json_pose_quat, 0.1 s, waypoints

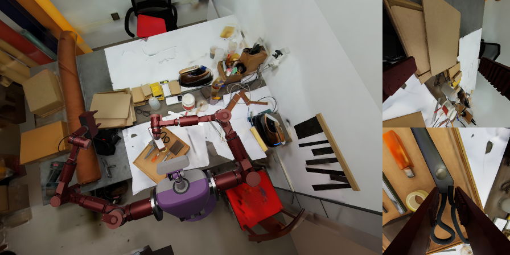R 367 108 224, -4 20 -98, 98 21 0, 22. L 662 466 267, 62 -17 -76, 73 -23 65, 92. Camera 139 -80 1417, 22 -7 -97, -29 -96 0
{"right": {"position": [0.367, 0.108, 0.224], "rotation": [0.078, -0.625, -0.773, -0.066], "gripper": 0.022}, "left": {"position": [0.662, 0.466, 0.267], "rotation": [0.269, 0.755, 0.558, 0.215], "gripper": 0.092}}

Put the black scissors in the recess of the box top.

{"right": {"position": [0.366, 0.109, 0.224], "rotation": [0.080, -0.626, -0.773, -0.066], "gripper": 0.000}, "left": {"position": [0.662, 0.467, 0.268], "rotation": [0.267, 0.756, 0.558, 0.213]}}
